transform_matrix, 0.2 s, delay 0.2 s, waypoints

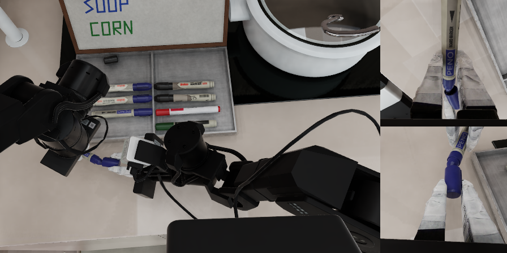R 253 176 83, 17 93 -33, 98 -18 -1, 17. L 277 241 86, 8 12 -99, 87 -49 1, 15. Camera 99 39 684, 35 -1 -94, -3 -100 0
right matrix: 0.066 0.983 0.173 0.253 0.323 -0.185 0.928 0.176 0.944 -0.005 -0.330 0.083; gripper: 0.017
left matrix: 0.481 0.873 0.079 0.277 0.865 -0.488 0.118 0.241 0.142 0.011 -0.990 0.086; gripper: 0.015

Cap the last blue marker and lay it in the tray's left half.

right matrix: 0.063 0.980 0.191 0.234 0.308 -0.201 0.930 0.190 0.949 0.000 -0.315 0.082; gripper: 0.000
left matrix: 0.483 0.872 0.076 0.276 0.865 -0.489 0.111 0.240 0.134 0.012 -0.991 0.086; gripper: 0.000
